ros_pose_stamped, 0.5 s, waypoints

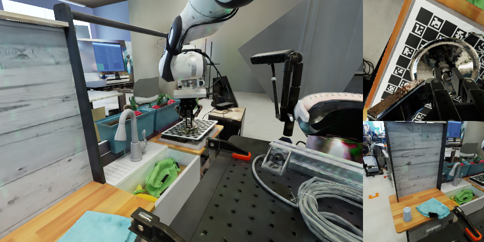R 596 -467 94, -2 -7 -100, 88 48 -5, 17. Camera 220 266 373, 47 -83 -31, -87 -50 0
pose: {position: {x: 0.5963, y: -0.4674, z: 0.0939}, orientation: {x: 0.509, y: 0.860, z: -0.037, w: 0.009}}
gripper: {position: 0.0169}

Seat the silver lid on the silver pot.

pose: {position: {x: 0.5998, y: -0.4709, z: 0.0898}, orientation: {x: 0.512, y: 0.858, z: -0.042, w: 0.020}}
gripper: {position: 0.0321}
